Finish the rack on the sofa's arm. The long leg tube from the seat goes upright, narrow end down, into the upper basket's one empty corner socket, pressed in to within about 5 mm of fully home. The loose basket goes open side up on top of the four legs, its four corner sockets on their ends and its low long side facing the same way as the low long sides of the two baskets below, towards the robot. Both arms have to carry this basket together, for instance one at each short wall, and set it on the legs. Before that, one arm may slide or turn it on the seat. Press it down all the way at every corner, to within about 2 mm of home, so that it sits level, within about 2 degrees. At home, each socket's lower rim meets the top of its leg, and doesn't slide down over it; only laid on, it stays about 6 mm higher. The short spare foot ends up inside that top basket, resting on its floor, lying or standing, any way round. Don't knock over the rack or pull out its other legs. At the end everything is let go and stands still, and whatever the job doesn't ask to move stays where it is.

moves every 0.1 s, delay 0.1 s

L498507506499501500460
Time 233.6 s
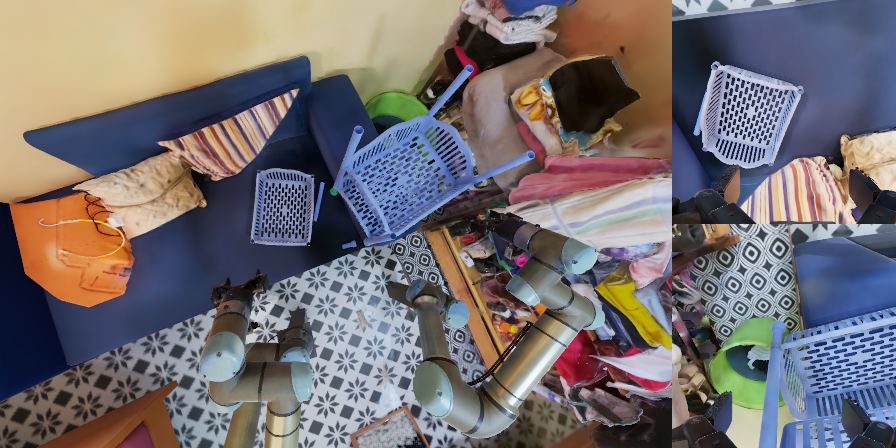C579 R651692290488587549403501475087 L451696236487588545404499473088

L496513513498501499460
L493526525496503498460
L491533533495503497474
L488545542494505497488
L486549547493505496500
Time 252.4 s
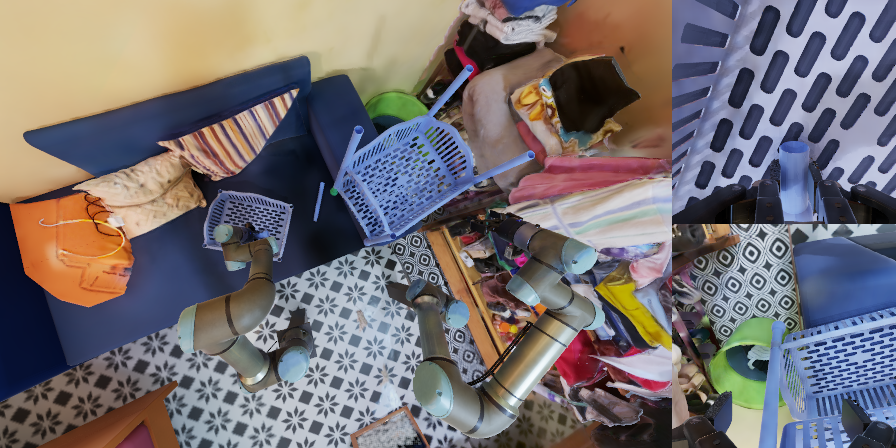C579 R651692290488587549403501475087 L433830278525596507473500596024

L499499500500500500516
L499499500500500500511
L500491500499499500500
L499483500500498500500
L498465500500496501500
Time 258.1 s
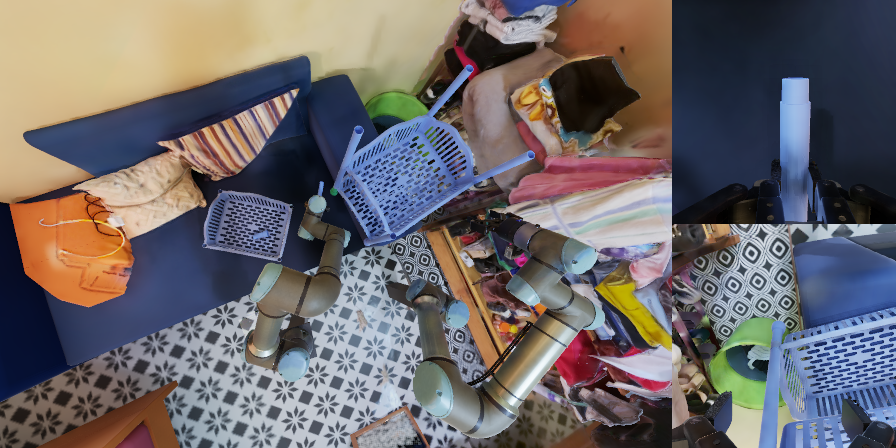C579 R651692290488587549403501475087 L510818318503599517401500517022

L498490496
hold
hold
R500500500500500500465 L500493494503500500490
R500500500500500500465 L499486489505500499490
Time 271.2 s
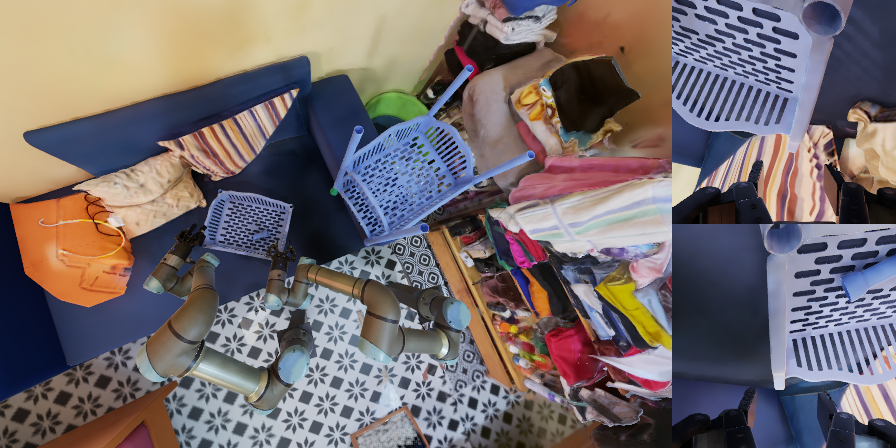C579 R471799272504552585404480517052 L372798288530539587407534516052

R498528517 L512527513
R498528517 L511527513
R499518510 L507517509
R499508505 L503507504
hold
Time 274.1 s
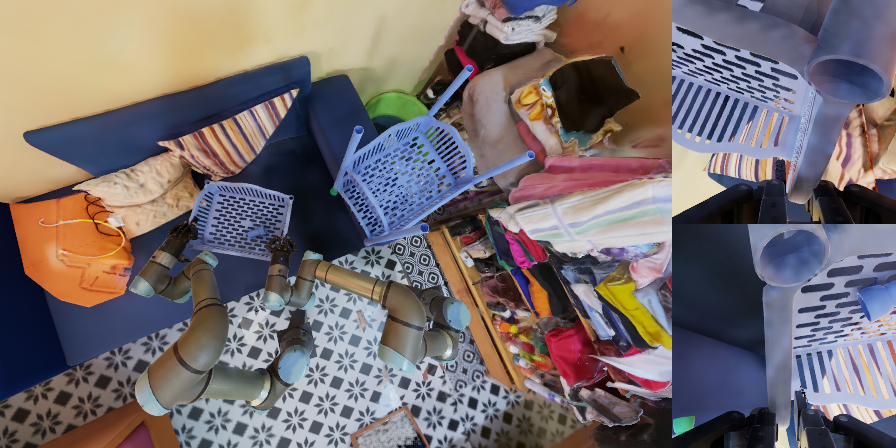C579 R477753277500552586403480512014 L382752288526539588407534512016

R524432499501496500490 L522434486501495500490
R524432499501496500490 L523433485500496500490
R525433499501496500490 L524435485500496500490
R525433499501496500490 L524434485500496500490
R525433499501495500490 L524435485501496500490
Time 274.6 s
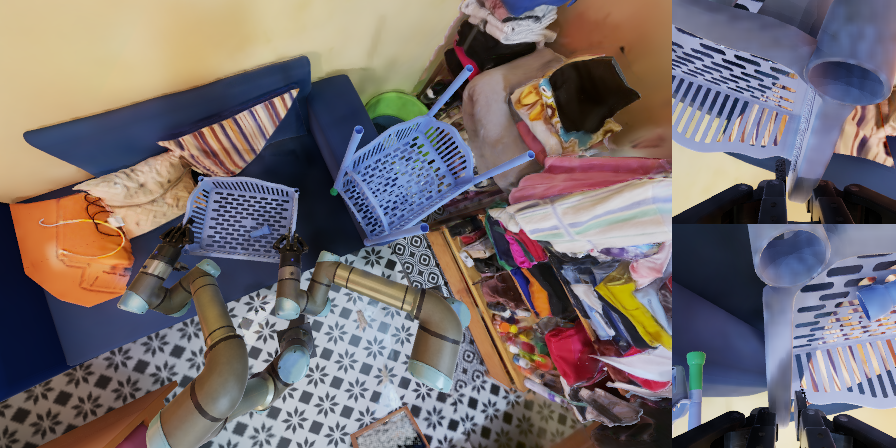C579 R487726277495551586402480507014 L392725282520539590406534507016

R524433499500495500490 L524434485501496500490
R524433499500495500490 L524435485501496500490
R524433498500496501490 L524434485500496500490
R524433498501496501490 L525434485500496500490
R524433499501496501490 L525434485500495500490
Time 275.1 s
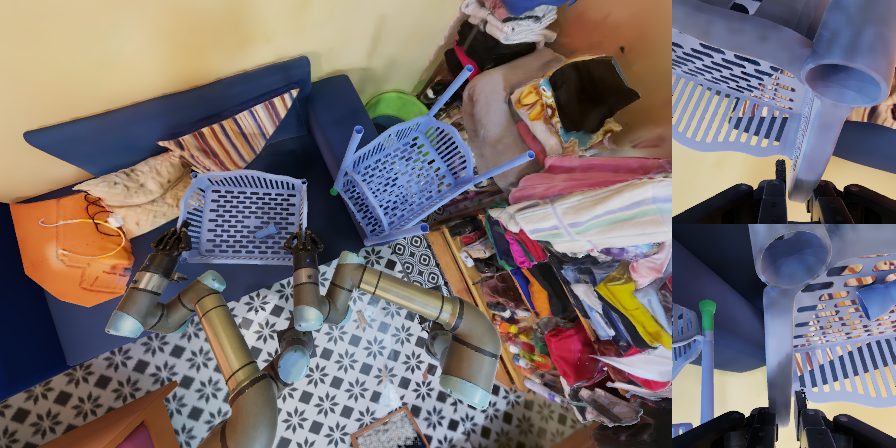C579 R498696277489550586402479500014 L402695275514538591406534501016

R524432499501496500490 L525434485501495500490
R524432499500495500490 L525434485501496500490
R523433498500495500490 L525434486501496500490
R523433499500495501490 L525433486501496500490
R523433498501496500490 L525433485501496500490
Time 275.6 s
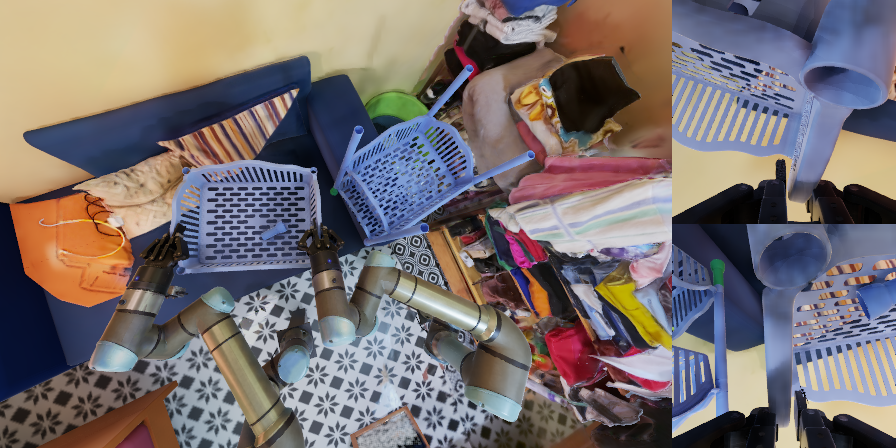C579 R508666277483550585402480492014 L413665268507537593406533494016

R523433498501496500490 L526433485501496500490
R523433498501496500490 L526434485501496500490
R523434499500495501490 L526434486501496500490
R525435500500495501490 L528435486501496500490
R528435502500495500490 L531435487500495500490
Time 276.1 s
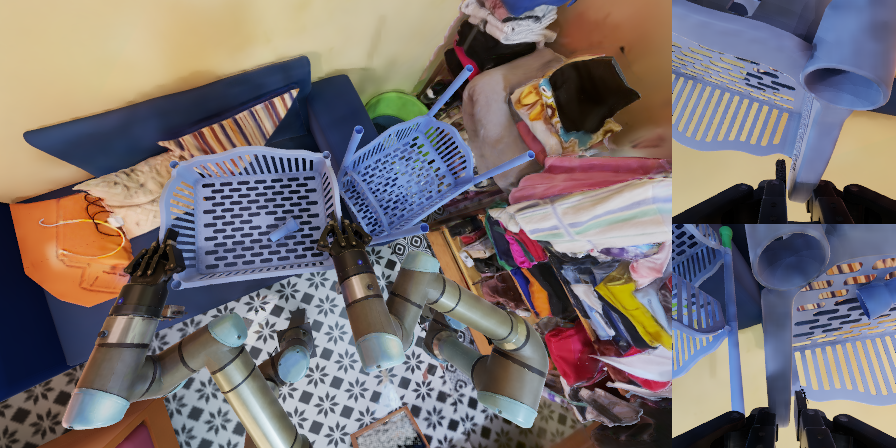C579 R519636277477549584403479486014 L425635262501536593407533488016

R533439506501495500490 L537438489500495500490
R536441509501494500490 L541440491501495500490
R543448514501493501490 L549448495501494500490
R547452517500493500490 L553453497501493500490
R554463524500493500490 L561463503500493500490
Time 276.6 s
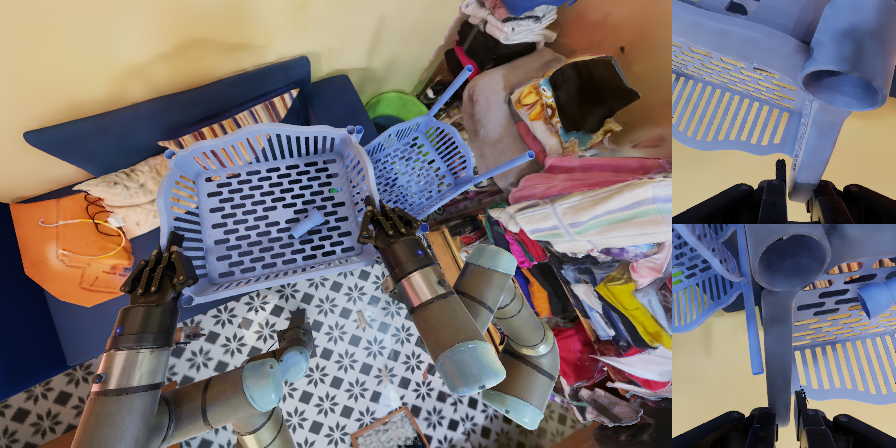C579 R537611282469548582405480477014 L444610258492536593408533479015

R556470527500493500490 L563471506500493499490
R560483533500492501490 L568482511500494499490
R560488534500492501490 L568488513501493500490
R560494536500493500490 L568493516501494500490
R560494537500494500490 L568494517501493500490
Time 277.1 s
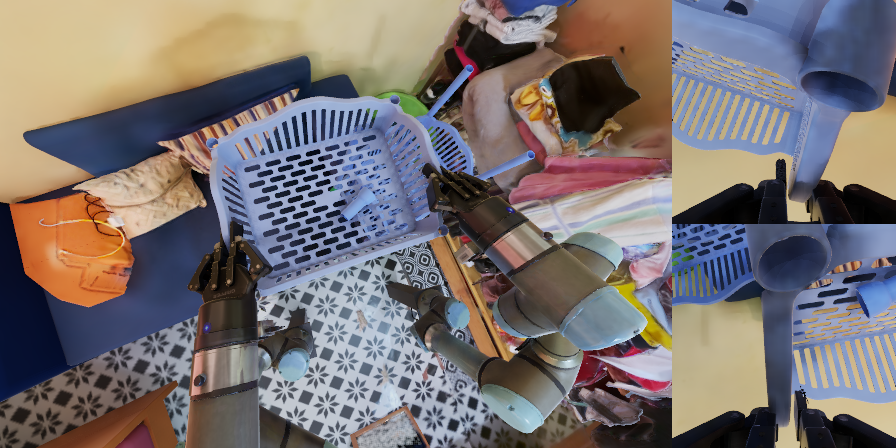C579 R563602297460548578408479466014 L474601263482535592411533469015

R559498538500494500490 L568496519500494500490
R560498539500494500490 L568497521500493500490
R559499540500494500490 L567499523500494500490
R559499540500494500490 L567500524500494500490
R558500540501494500490 L567500524500494500490
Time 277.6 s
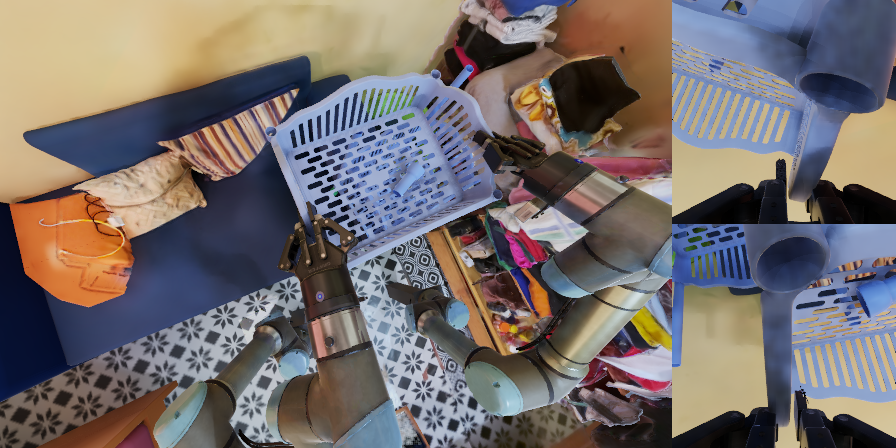C579 R589601316452548573412479457014 L504601273473535590414534461015

R558501541501494500490 L567501525500494500490
R557502542500495500490 L567502526501494500490
R557502542500495500490 L567502527501494500490
R557503543500495500490 L566503528500494500490
R557504542500494500490 L566503528500495500490
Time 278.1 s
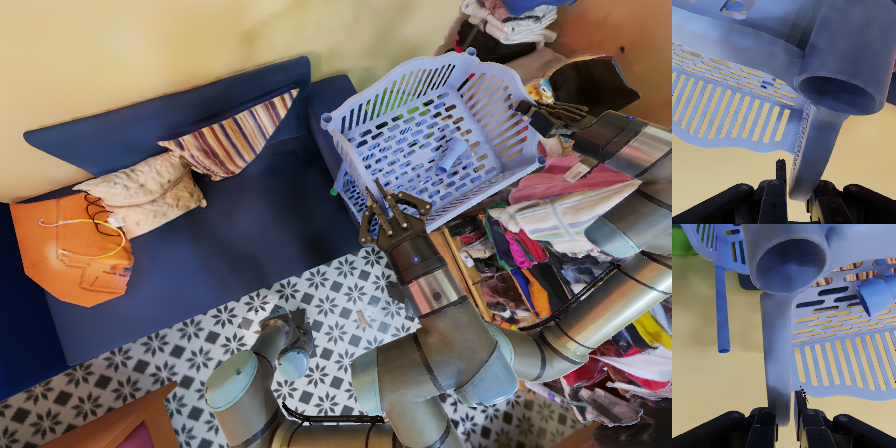C579 R618602337445548569417479449014 L537602286464535586419534452015

R547511536500495500490 L556511524500496500490
R539519529500496500490 L547518519500496500490
R523526517 L527526511
R513527510 L516526507
R503522503 L505522502
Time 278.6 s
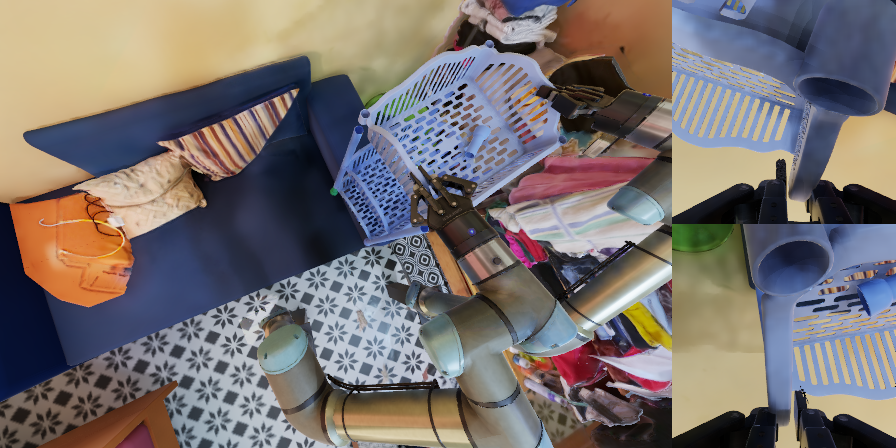C579 R631611347442548566419479445014 L553610293460536584421533449015

R501514500 L502514501
R500506499 L500506500
R500502499 L500502500
hold
hold
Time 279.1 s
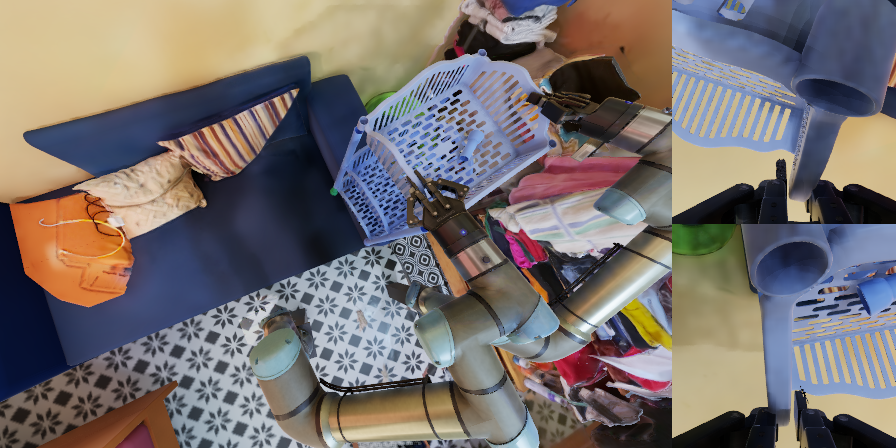C579 R631614348442548566419479445014 L553614293460536585421533449015

hold
R500502498 L499502501501500500490
R500505498501501500490 L499505501502501501490
R499507498502501501490 L498507501
R498507498 L498506501502501501490
R499507498 L499506501
R499506498 L499507501
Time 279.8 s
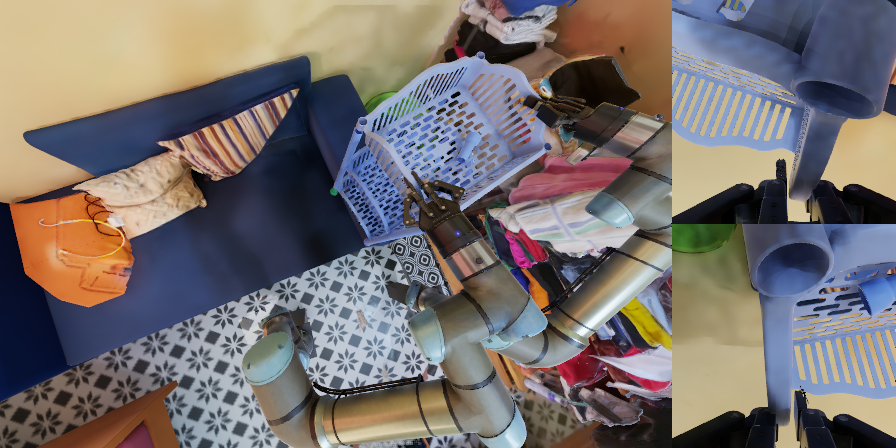C579 R631617347443546568419479445014 L552616293461533586420534451015

R499506499 L500507500
R498506499 L500508500
R499507500 L500507500
R499507500 L500507500
R499506500 L500506500
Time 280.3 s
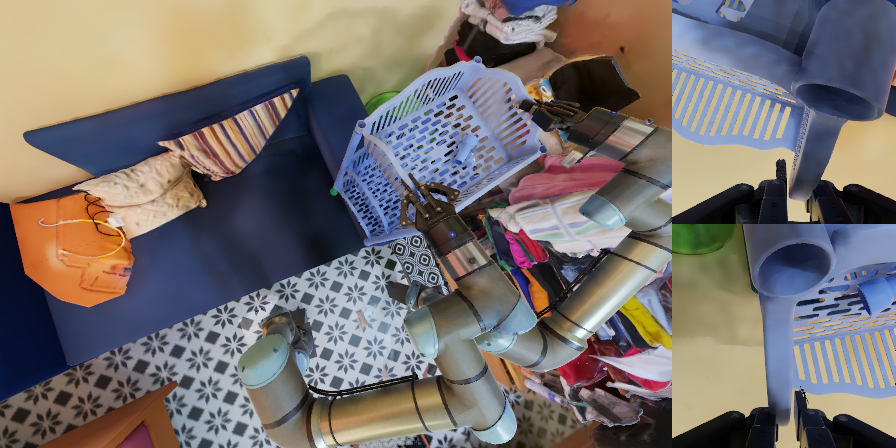C579 R631620347443546568419479445014 L552619293461533586420534451015

R499506500 L500506500
R499504500 L500504500
R499504500 L500504500
R499504500 L500505501
R499504500 L501505501
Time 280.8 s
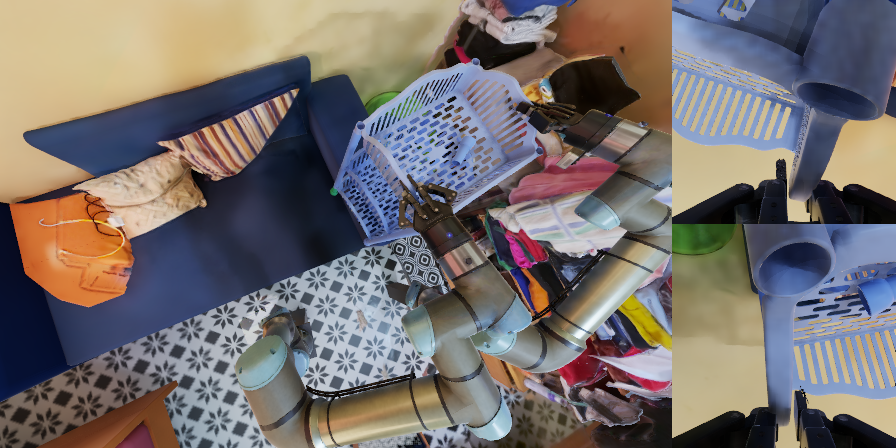C579 R631622347443546568419479445014 L552621293461533586420534451015

R499503500 L501504500
L501503500
L500503500
L501502500
L501502500
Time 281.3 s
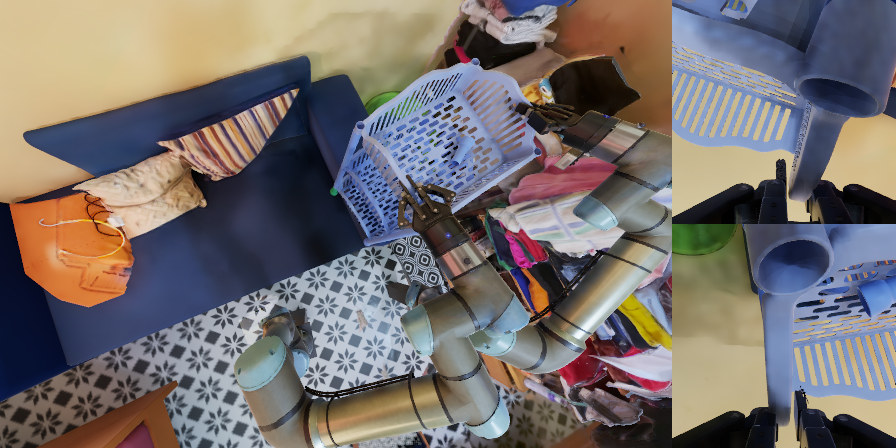C579 R631622347443546568419479445014 L552621293461533586420534451015

L501502501
L501502501
L501502501
L501503501
L501504501
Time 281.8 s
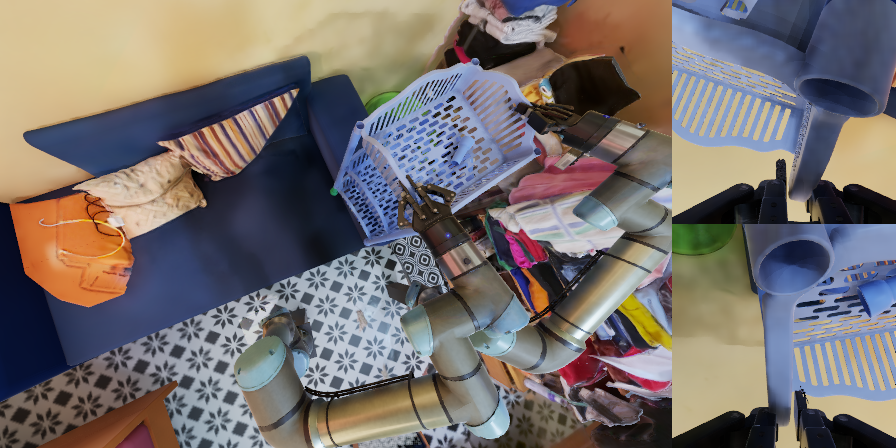C579 R631622347443546568419479445014 L552621293461533586420534451015

R500502500 L501505501
R500502500 L501505500
L501505500
L502504500
L502504501
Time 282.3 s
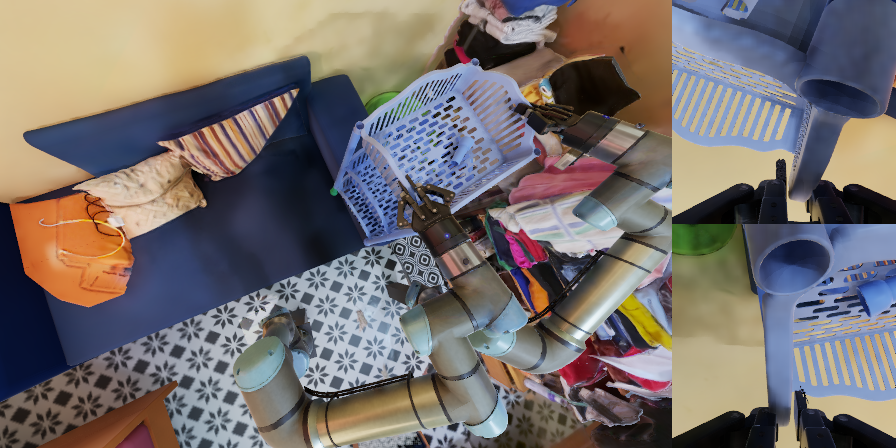C579 R631622346442546568419479445014 L552622293461533586420534451015

L502504501
L502504501
L502504501
L502504501
L502504500
R500500500500500500539 L501502501500500501537
R499499499500500500539 L500499501500500501537
R499499499500500500539 L500499501500500501537
R499499499500500501527 L500498500500500500528
R503492497500500500514 L502489491500500500516
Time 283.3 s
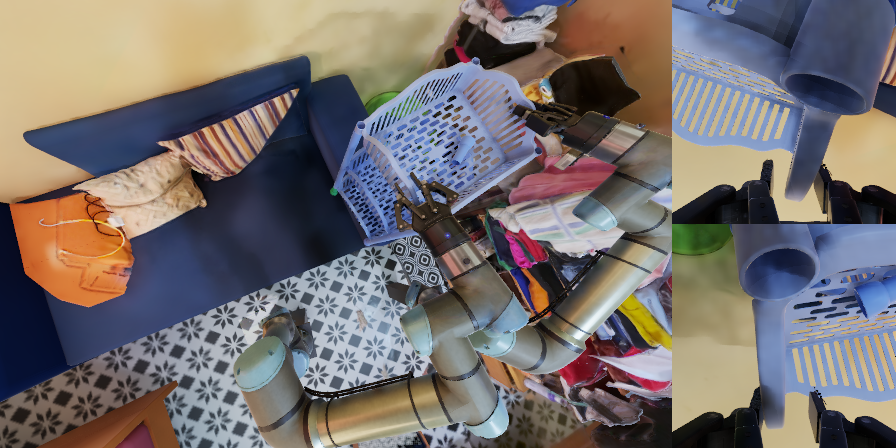C579 R631622346442546568419479445051 L552621293461532586420534451048

R507486494 L503477482
R517478487 L501472471
R523476482 L497478467
R529478476 L492485463
R530484472 L488487462
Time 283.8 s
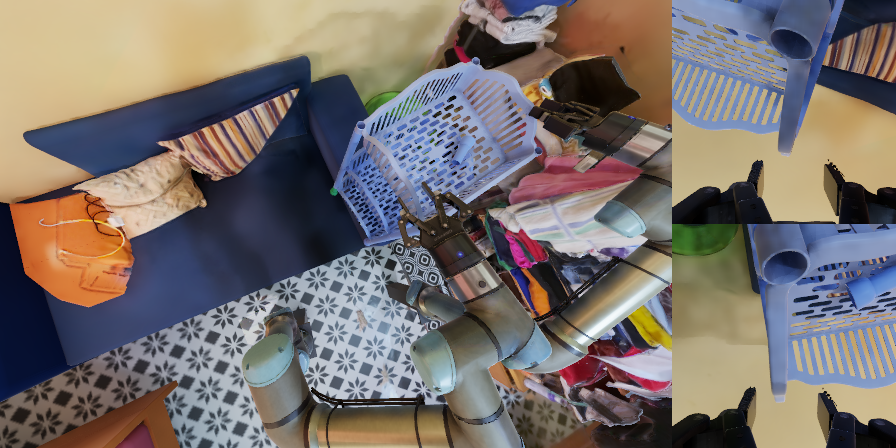C579 R639613339442546568419479445053 L551611280461532586420534451052

R527491475 L492493476
R523493479 L497497490
R515495486
R512496490
R505497495
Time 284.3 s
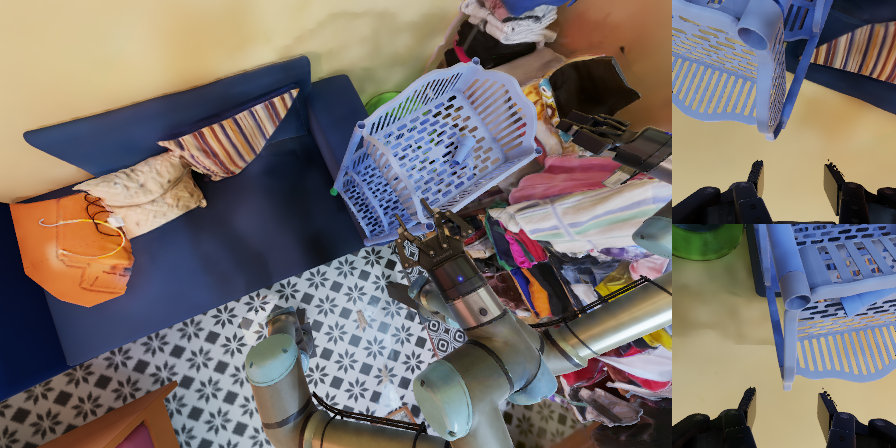C579 R647611332442546568419479445053 L549610275461532586420534451052

R503498498
hold
hold
hold
hold
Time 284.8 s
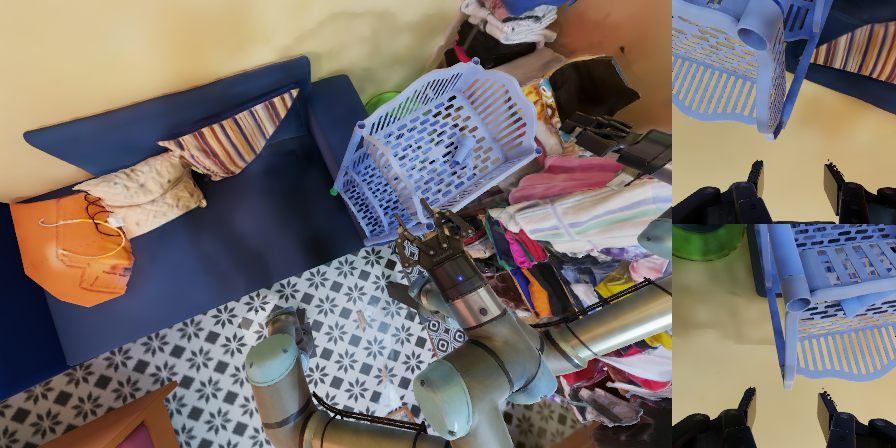C579 R648611331442546568419479445053 L549610275461532586420534451052

hold
hold
hold
hold
hold
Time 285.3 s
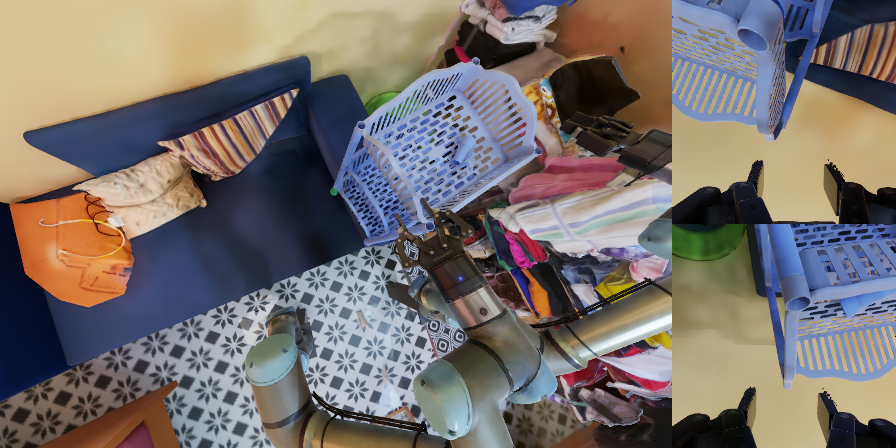C579 R648611331442546568419479445053 L549610275461532586420534451052

hold
hold
hold
hold
hold
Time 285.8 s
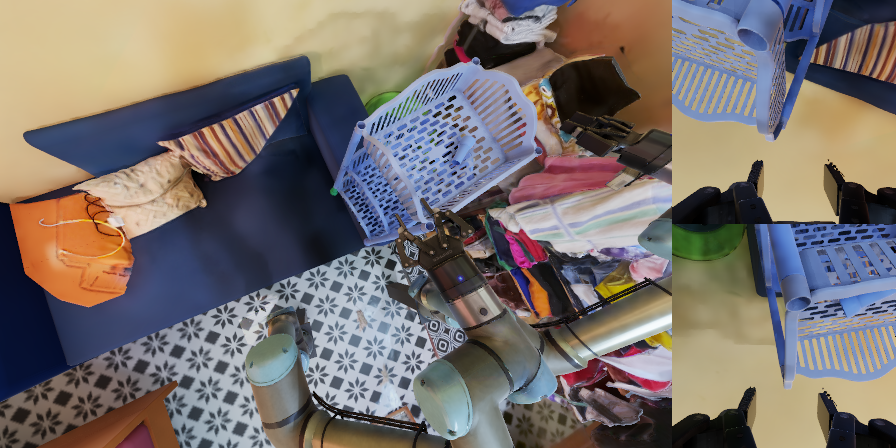C579 R648611331442546568419479445053 L549610275461532586420534451052

done
